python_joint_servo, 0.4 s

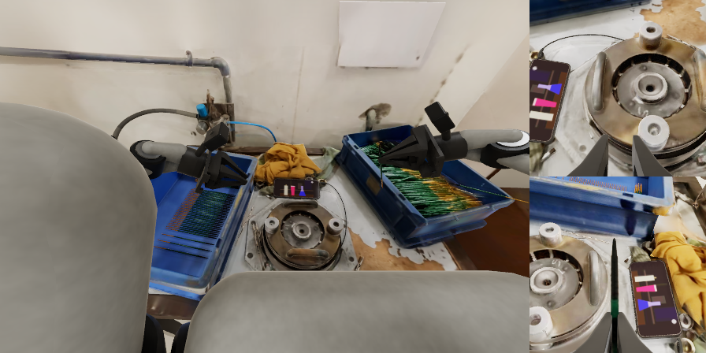R joints -45 97 -59 -114 54 -28 -59, 411 -214 261, 17 89 -42, 98 -13 12, 3. L joints -51 89 -67 -125 44 -14 -49, 376 112 230, 4 -87 -48, -100 -1 -6, 13. Torso joints 679. Base. Camera 62 61 561, 70 0 -72, 0 -100 0
right.servo_j([-0.788, 1.691, -1.034, -1.984, 0.945, -0.488, -1.028])
right.gripper.move(0.003)
left.servo_j([-0.884, 1.560, -1.163, -2.188, 0.765, -0.244, -0.859])
left.gripper.move(0.013)
torso.move(0.679)
base.move(0.000, 0.000, 0.000)

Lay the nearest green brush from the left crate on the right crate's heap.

right.servo_j([-0.791, 1.717, -0.986, -1.886, 0.896, -0.508, -1.128])
right.gripper.move(0.000)
left.servo_j([-0.926, 1.645, -1.169, -2.204, 0.688, -0.212, -0.911])
left.gripper.move(0.014)
